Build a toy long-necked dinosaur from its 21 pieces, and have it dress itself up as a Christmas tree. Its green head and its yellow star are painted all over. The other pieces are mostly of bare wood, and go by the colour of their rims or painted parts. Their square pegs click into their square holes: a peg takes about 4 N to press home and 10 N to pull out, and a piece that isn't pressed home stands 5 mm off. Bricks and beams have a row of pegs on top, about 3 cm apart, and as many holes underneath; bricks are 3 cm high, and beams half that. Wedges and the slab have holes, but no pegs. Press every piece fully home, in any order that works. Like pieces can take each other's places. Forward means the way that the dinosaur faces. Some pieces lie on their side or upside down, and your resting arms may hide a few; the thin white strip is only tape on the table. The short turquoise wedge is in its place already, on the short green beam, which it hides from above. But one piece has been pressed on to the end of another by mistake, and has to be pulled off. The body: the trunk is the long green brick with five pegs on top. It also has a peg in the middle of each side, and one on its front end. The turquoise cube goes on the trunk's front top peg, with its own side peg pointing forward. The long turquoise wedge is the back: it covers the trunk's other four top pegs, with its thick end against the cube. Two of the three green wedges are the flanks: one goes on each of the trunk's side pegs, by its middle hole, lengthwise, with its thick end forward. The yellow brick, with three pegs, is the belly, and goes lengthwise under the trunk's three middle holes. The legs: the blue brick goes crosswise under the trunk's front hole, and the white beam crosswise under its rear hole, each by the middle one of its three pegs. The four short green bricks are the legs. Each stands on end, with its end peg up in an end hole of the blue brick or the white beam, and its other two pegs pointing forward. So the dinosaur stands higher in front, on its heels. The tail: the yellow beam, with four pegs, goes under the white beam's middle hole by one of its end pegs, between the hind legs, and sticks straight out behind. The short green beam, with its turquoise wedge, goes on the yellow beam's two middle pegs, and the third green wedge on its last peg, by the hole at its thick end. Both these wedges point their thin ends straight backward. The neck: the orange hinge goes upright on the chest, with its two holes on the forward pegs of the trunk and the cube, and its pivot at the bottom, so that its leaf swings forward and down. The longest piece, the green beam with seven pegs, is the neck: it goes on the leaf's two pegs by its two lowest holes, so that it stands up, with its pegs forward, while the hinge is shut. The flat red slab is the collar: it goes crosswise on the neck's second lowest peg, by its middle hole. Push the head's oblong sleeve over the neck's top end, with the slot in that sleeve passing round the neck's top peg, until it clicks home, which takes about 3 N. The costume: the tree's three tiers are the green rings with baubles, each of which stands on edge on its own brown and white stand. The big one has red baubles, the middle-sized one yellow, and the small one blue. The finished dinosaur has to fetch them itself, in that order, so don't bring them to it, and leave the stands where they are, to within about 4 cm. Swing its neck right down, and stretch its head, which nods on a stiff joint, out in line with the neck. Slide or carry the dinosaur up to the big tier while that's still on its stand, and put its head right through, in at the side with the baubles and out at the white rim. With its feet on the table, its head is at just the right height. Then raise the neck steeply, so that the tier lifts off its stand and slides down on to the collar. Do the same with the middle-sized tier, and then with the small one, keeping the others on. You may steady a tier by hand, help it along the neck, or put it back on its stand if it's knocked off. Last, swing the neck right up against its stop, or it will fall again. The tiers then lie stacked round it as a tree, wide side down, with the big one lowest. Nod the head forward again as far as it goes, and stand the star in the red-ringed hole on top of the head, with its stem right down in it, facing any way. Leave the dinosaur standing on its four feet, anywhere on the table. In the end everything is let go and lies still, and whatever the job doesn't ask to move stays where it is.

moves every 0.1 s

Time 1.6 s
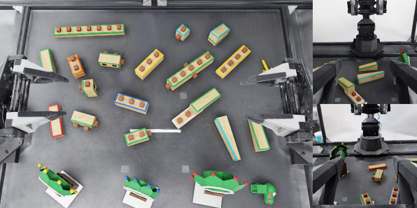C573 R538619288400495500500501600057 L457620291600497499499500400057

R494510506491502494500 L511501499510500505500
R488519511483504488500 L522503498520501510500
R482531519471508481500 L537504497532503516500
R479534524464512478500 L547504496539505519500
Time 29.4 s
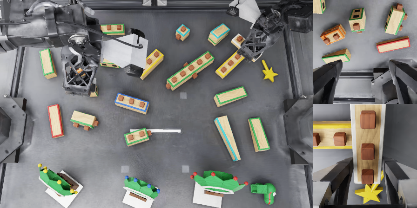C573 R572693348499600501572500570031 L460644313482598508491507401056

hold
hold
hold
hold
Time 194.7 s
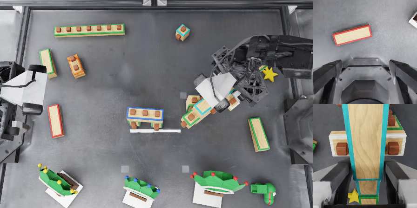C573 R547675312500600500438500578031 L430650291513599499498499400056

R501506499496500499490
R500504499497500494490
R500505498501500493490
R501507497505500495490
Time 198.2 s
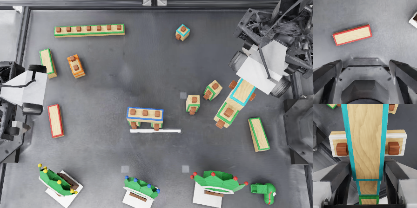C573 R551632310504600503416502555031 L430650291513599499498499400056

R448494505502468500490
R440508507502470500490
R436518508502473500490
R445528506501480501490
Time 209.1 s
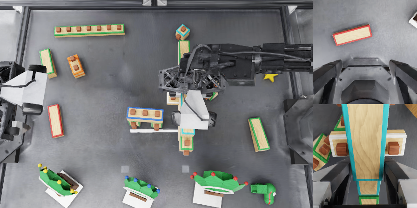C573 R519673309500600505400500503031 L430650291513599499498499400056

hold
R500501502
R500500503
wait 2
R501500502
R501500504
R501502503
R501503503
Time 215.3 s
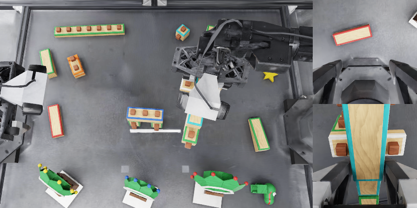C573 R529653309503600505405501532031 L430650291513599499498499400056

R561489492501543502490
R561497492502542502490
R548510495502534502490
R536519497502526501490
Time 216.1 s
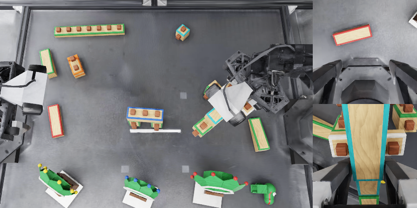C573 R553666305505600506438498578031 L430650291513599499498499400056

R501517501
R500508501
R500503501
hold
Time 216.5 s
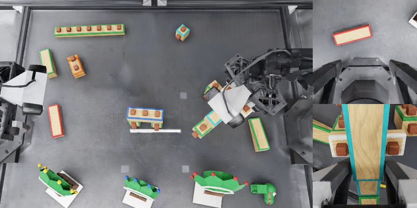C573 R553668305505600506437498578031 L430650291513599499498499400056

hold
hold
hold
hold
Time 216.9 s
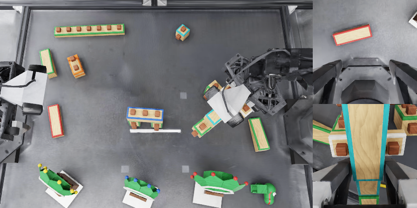C573 R553669305505600506439498579031 L430650291513599499498499400056

hold
hold
R494501506499499500490
R488501512
R485500514
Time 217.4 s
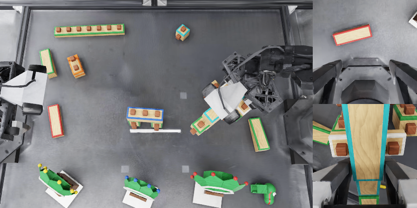C573 R552670307506600505439500579031 L430650291513599499498499400056

R487497510499499501490
R488498508
R490500507
R490500507
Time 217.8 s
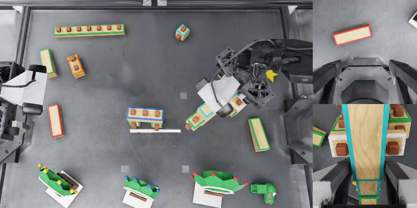C573 R550671310507600504439501579031 L430650291513599499498499400056

R491499505
R492499504
R493501504
R493503504
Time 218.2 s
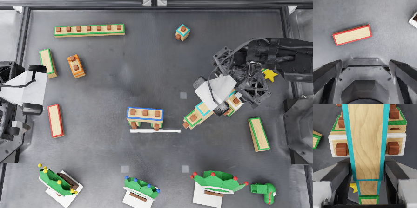C573 R548673312507600504439501579031 L430650291513599499498499400056

R494502503
R495499502
R496499502
R496499501
R496499501
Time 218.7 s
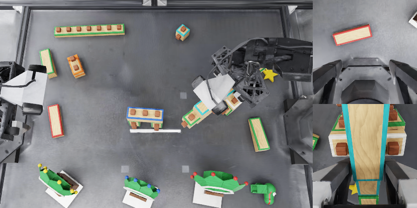C573 R548673312506600504439500579031 L430650291513599499498499400056

R497499501
R497499501
R498499500
hold
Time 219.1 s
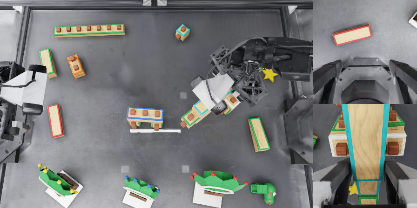C573 R547673312505600504438500579031 L430650291513599499498499400056

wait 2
R501500499
R501500498
R501501499
R500502498
R501502499
R501503499
R501504498
R502505498
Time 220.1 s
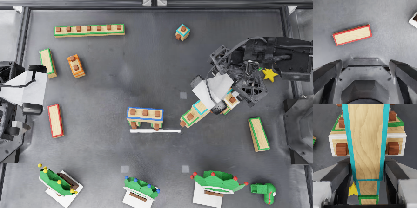C573 R546673312504600505438499578031 L430650291513599499498499400056

R503506498
R503506498
R504506498
R504506498
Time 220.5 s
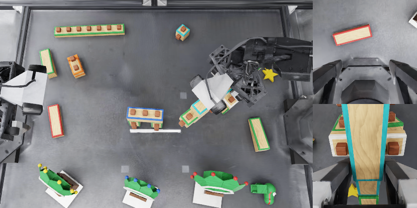C573 R546673313503600505438498578031 L430650291513599499498499400056

R504506497
R505506497
R505506498
R505506498
R505506497
R505506497
R505506497
R505499497
R505491498
R504494497499499499490
R500498497
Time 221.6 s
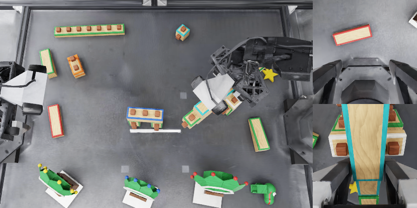C573 R547673312507600504437501578031 L430650291513599499498499400056

R498498498
R499498499
R500498498
R500498498
R500498498
R500498498
R500498499
R501498499
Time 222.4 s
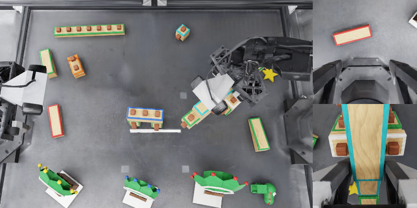C573 R547673312505600504437500578031 L430650291513599499498499400056

R501498499
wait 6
R500500501
R500501501
R500502501
R500503501
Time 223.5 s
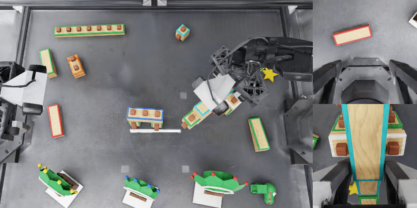C573 R547673312505600504437500578031 L430650291513599499498499400056

R500504501
R500504501
R500504501
R500505501
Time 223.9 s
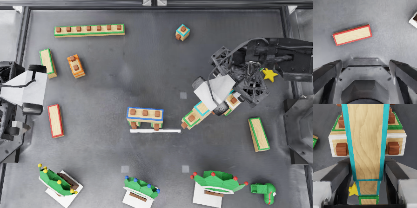C573 R547673312504600504437500578031 L430650291513599499498499400056

R500505501
R501505501
R500504501
R501504501
R500504501
R500504501
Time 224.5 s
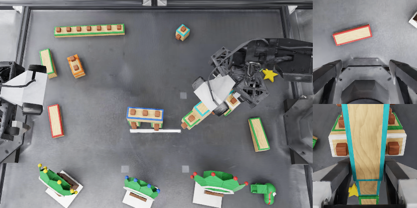C573 R547674312504600504437499578031 L430650291513599499498499400056

R500503501
R500503501
R500501501
hold
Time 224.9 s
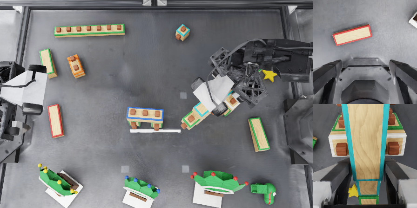C573 R547675312505600504437500578031 L430650291513599499498499400056

hold
R501502500499501499490
R502505499
R502506498499501499490
R503507497498501498490
R505508495498501497490
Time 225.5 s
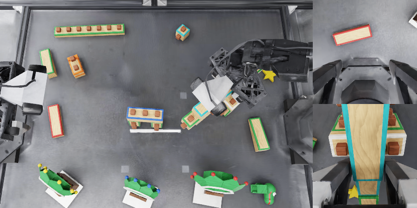C573 R547676312506600503438501578031 L430650291513599499498499400056

R506509493497501497490
R505507495498500498490
R505506496497501500490
R505506496495501502490
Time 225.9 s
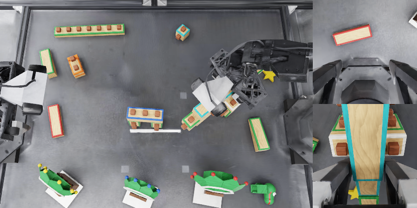C573 R547676312505600502438502578031 L430650291513599499498499400057

R503505496495501498490
R502504496496500494490
R503505496501500493490
R504506495504500494490
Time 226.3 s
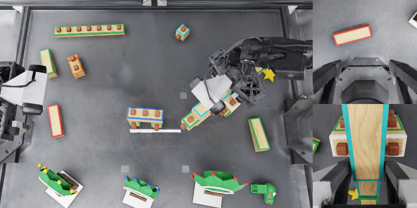C573 R547676311507600501438504578031 L430650291513599499498499400057

R505507495504500499490
R506507497502500503490
R506507498498500502490
R505506498495500499490
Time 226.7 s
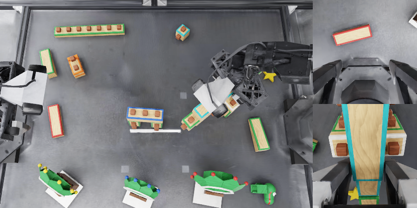C573 R547676311504600503438500578031 L430650291513599499498499400057

R504506497496500497490
R504506496498500495490
R503506496499500496490
R503505496499500497490
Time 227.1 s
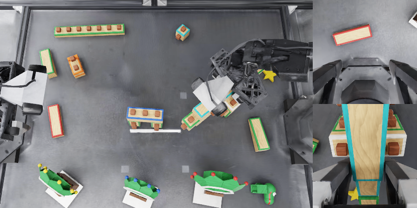C573 R547676311505600502438502578031 L430650291513599499498499400057

R504505496
R504505496
R504506496499500497490
R504506496499500497490
R504506497499500497490
R504505496
R502495498501499499490 L515501494498502494500
R500484500502499500490 L529503488496503488500
R499465501 L548502480493504480500
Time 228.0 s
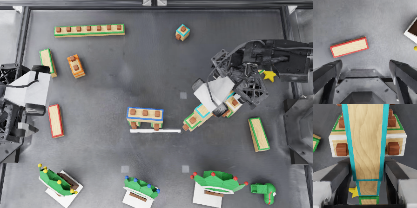C573 R548675311508600502437503578031 L437650289523597496496497400057

R495447502 L560501474490505474500
R490442503502498503490 L567503472489504470500
R487445502502496503490 L570506472489502467500
R475454506501490503490 L563512481491498468500
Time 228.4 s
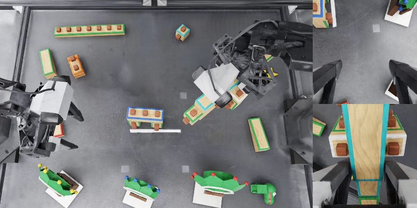C573 R546658313508600503435503576031 L460652279555582482489486402057

R464460510501486503490 L555518490494494470500
R449471516501480502490 L540523505498489474500
R438479520501476501490 L529525516502486476500
R431487523501473501490 L514524528507484480500
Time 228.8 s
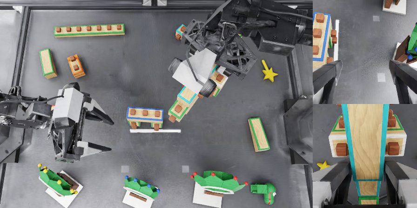C573 R528650319506600505417503556031 L474660281579560489496487401057

R454491516501483502490 L504516523506488488500
R454493517502482502490 L498517530508485490500
R447497519502477501490 L494516529508486491500
R438502523502473501490 L492512528510488492500
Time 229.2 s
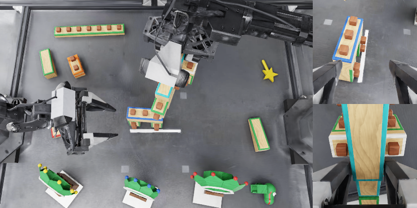C573 R510652325505600507405503531031 L474666290587549508512496401057

R447510519502477501490 L493506516506493496500
R459515516502481502490 L495503507503498498500
R476516511501489502490 L497502501
R487513506501495503490 L497501500
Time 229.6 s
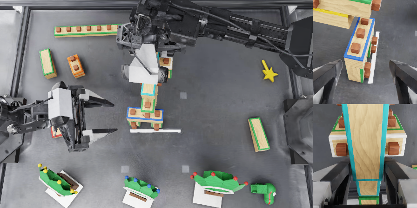C573 R497661330505600508401504510031 L474667293588546513515499401057

R494502504501499503490 L497501501
R498495502 L497501501
R501492502
R501491502
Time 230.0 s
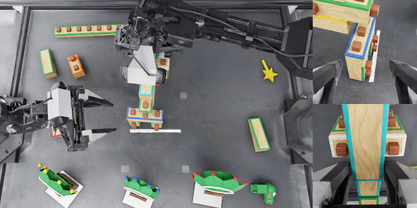C573 R496662330504600508401503510031 L473667293588547513515500401057

R501492502
R501492502
R500492501
R500492501
R500493501
R500493500
R500493500
R500494500
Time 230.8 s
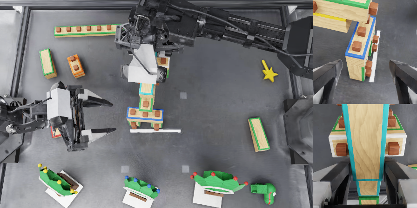C573 R496661331503600509401502510031 L473667293588546513515500401057

R500497500
R500497500
hold
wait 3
R499505500499500502490
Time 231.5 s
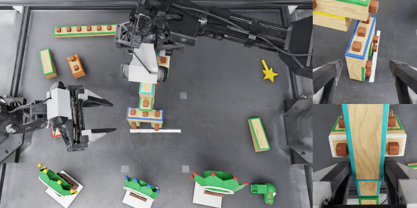C573 R496661331503600509400502510031 L473667293588546513515500401057

R499510501499501503490
R499511501
R500511500
R500511499
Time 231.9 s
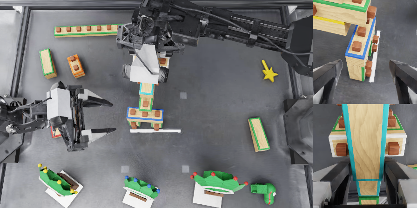C573 R496664331500600508401500510031 L473667293588546513515500401057

R500511498
R500509498
R500510497
R500511496
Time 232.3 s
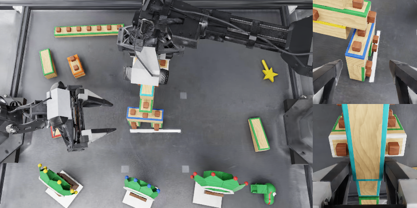C573 R496666331500600508400499510031 L473667293588546513515500401057

R500511496
R499508496
R500506496
R500504497
